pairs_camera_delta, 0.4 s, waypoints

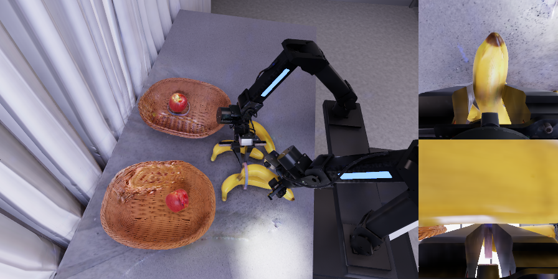R 121 90 1039, 3 99 -16, 100 -2 4, 9. L 226 147 982, -27 26 93, -76 54 -37, 35. Camera 958, 0 -56 -83

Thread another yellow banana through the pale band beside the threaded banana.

R: position x=+0 y=+0 z=+0 rotation rx=-0.1 ry=+0.0 rz=+0.0 grip=-9 | L: position x=-22 y=-8 z=+5 rotation rx=+0.7 ry=-7.9 rz=-12.1 grip=-35
